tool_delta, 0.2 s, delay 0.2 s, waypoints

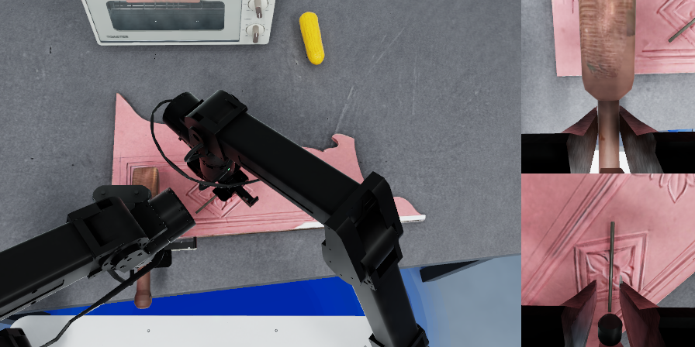R -9 800 302, 1 100 -1, 70 -2 -71, 23. L -124 769 171, -3 98 18, 100 1 7, 21. Camera 850, 8 92 38, 100 -9 0

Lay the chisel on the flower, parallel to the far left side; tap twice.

R500502496500500500501 L501501500500500500479
